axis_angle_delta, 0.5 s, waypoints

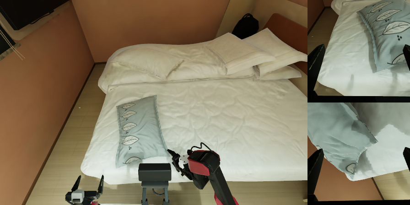R 292 -82 112, 68 52 -52, -41 -31 -86, 106. L 127 337 262, 100 3 -8, 3 -100 -7, 106. Camera -54 -6 1019, 67 4 -74, 2 -100 -3

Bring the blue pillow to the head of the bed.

right position: 4.9 4.3 -2.7; rotation: 0.62 -0.78 -0.02 4.2; gripper: 9.1
